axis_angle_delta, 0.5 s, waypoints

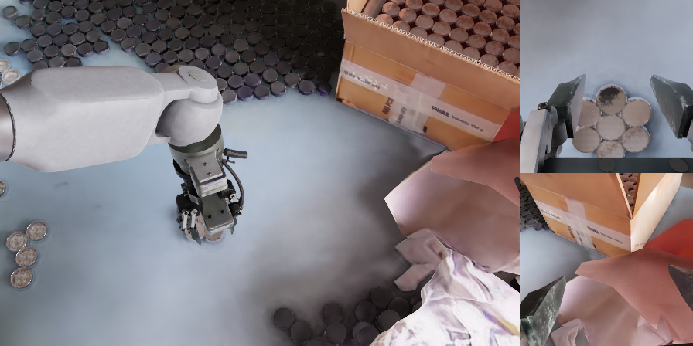R 532 -321 265, 77 24 -60, 30 -96 0, 88. L 445 146 60, -22 -12 -97, -53 85 2, 55. Camera 114 13 957, 46 8 -89, 17 -99 0

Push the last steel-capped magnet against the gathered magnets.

left position: 1.9 0.8 4.6; rotation: -0.73 -0.60 -0.34 1.1; gripper: 8.8
